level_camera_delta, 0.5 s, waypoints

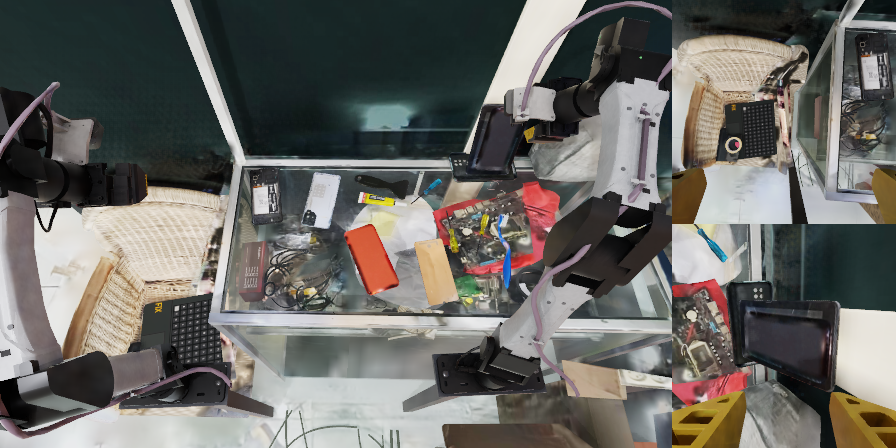R 366 611 538, -23 85 47, 1 -48 88, 46. L -383 558 354, -2 88 47, 100 -1 5, 94. Camera 865, -1 89 46, 100 1 0

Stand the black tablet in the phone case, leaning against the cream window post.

R511494490500502496501 L500500500500500500500
